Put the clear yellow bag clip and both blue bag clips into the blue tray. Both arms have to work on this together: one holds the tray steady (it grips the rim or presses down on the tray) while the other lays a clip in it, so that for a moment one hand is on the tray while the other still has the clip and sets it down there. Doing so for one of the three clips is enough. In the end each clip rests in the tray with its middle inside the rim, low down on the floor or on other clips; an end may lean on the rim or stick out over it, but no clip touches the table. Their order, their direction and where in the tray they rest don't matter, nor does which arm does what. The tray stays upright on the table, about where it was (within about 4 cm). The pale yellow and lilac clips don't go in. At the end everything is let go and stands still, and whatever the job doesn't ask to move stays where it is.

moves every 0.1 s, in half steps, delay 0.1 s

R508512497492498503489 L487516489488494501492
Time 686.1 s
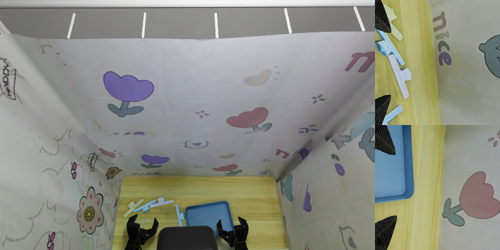C560 R552830299489559580599502513095e571739179 L443830303516558580598498482095e421742180

R517522493483496507489 L474532476476488502492
R528522498481496508479e554502524 L466536473474484502486e479500508
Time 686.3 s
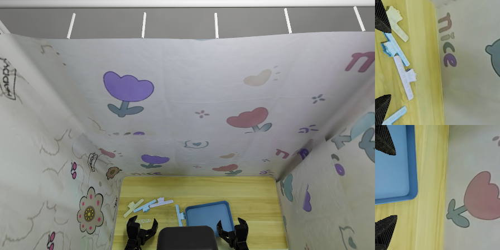C560 R552832298487563576599505513091e572739179 L442833301513563576599497485093e421742180

R530522500483496507484e556502530 L464540471474484502489e471502514
R530528498482494505479 L466542471472488502486
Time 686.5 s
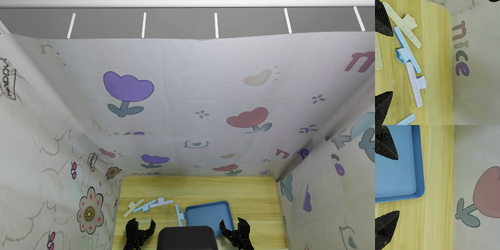C560 R555835297484568571599509514079e576740181 L438837297508571570600497492085e419742181

R530530496482496505485 L466538475474486502490
R520516500490498503491 L477520490486490503493
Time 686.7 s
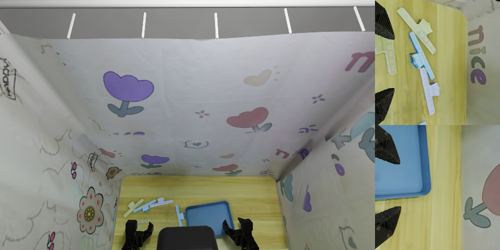C560 R557838296480573566598513515068e580740184 L434842293505578562600497497077e418743182

R518512503490498503485 L481518491488492501490e483508515
R516518497488498505488 L479524486484492501492e477508520
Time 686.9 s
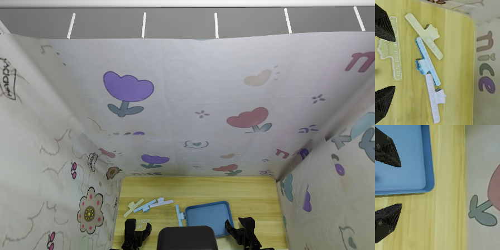C560 R559840296479575563598515515061e582741186 L432844292502581558600497501073e418744184

R520514502490498503491 L477524486484494503494
R514512499492498503500 L483516491490494501500
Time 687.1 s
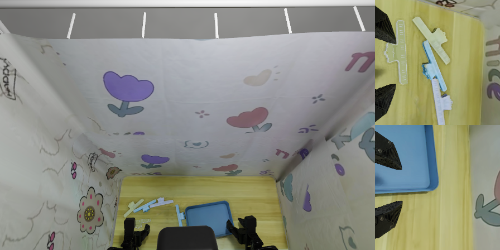C560 R560842295477577559597517515053e583741187 L430847290500585553600498503067e417745186

R512508503494498502488 L485512493492494501491
R510508499492498503488 L487512491492494501492e487506513
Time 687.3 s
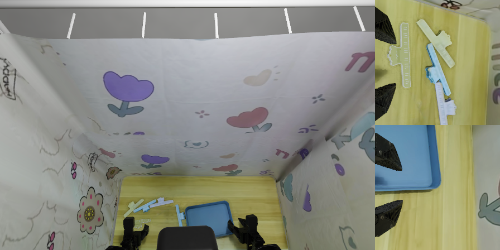C560 R561843295476578557597519515050e584742189 L429849289499586550600498505065e417746187

R510506501494498502491 L490510495492494501493e483504515
R508506501 L490510495492496503500
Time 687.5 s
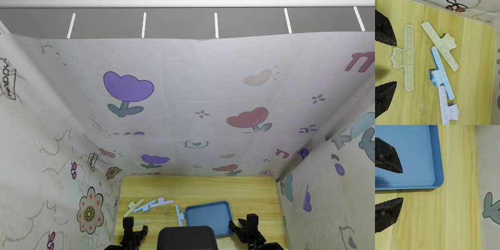C560 R562844294475580555597520515042e585742190 L428850287498588547600498508060e416746188

R508508499496500500500 L492510497494498500500
R508506499494500502500 L492510495494496500500
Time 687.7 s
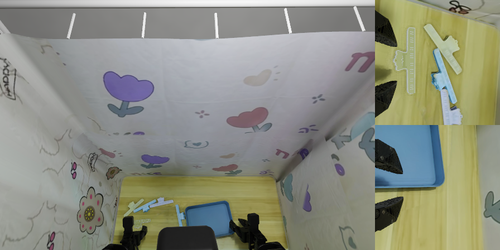C560 R563845294474580554597521515040e586743191 L427851287497589545600499509058e415747189

R508504503494498502500 L490510495492496501500
R508504503 L496506498e489504511
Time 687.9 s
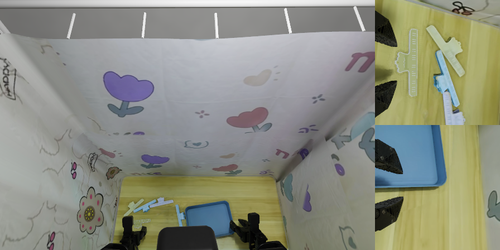C560 R563845294473581552596522515040e587743192 L426852286496590543599500510058e415748190

R504500504 L494502504e486500507
hold
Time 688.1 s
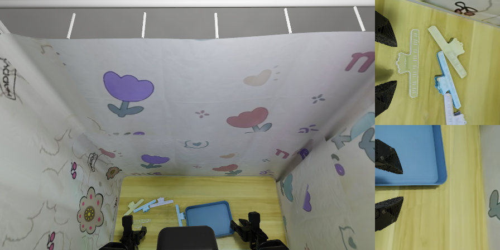C560 R564846294473582551596522515040e587743193 L426852286496591541599500511058e414748190

hold
hold
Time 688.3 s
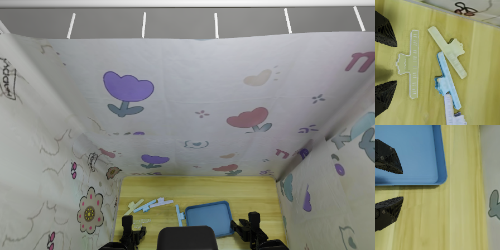C560 R564846294473582551596522515040e587743193 L425852286496591541599500511058e414748191

hold
R491524515500500500495 L500512506
R482546527500498500495 L499524510
R475550534500498500491 L499532514500502502500
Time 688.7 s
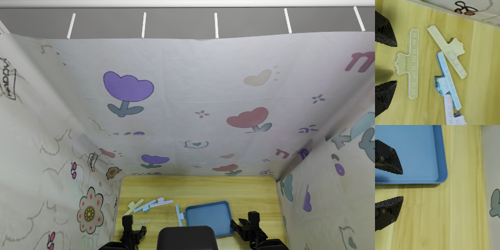C560 R564849296473582551596522515038e587745195 L425854287496591541599500511058e414749192

R477546534502498500493 L499534516
R482532527502498502491 L501526514
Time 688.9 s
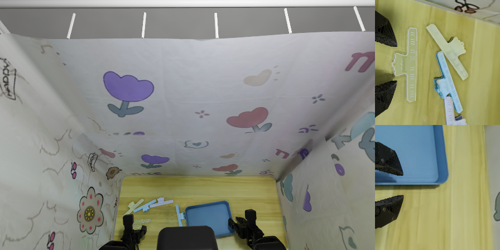C560 R562854299473582551596522516034e585748199 L425857288495591541599501510058e414750194

R487524517500500502493 L499520512e489506519
R495510510500500500469 L500510506500502498460e489502513
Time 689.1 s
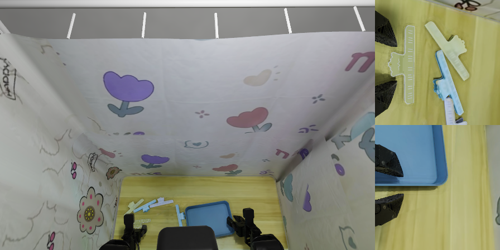C560 R560857301472582551596522517029e584750202 L425860289495591542599500510058e414751196

R494504504500500500472 L498504502500502500460
R496500500500500500482 L498500500500500500460
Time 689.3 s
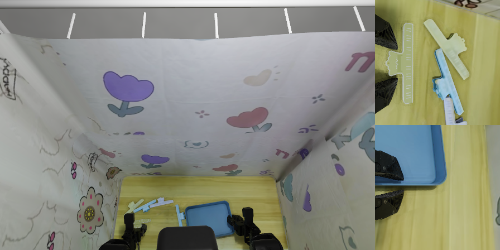C560 R560858302472582551596522517010e584751203 L425861290496591542600500509043e413751197

L500500500500500500465
L500500500500500500465
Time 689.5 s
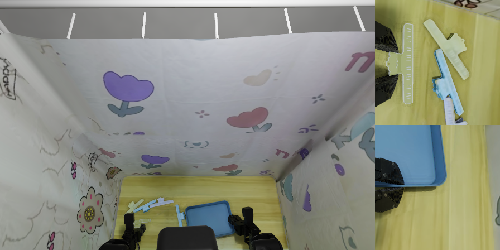C560 R560858302472582551596522517002e583751203 L425861290496591542600500509035e413751197

L500500500500500500465
L500480500
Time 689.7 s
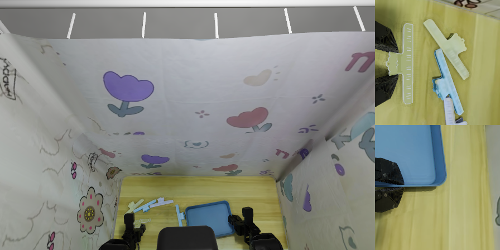C560 R560858302472582551596523516002e583751203 L425861290496591542600500509035e413751197

L500464500
L498470500
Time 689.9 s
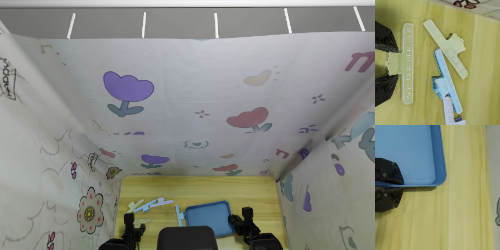C560 R559858302472582551596522516002e583751203 L425858290496591541600500509035e413751196

L498476498
L498476496
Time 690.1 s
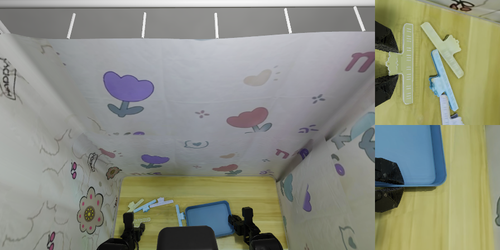C560 R559858302472582551596522516002e583751203 L425855290496591542600500509035e412750195

L498476498
L498482498
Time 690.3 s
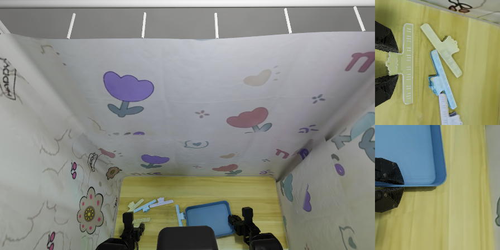C560 R559858302472582551596522516002e583751203 L425853290496591542600500509035e412749194

L500484498
L498486498
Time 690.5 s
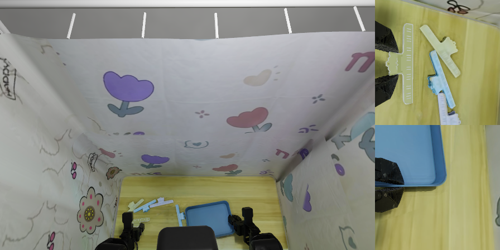C560 R559858302472582551596522516002e583751203 L425851290496591542600500509035e412749194

L498486498
L498486498
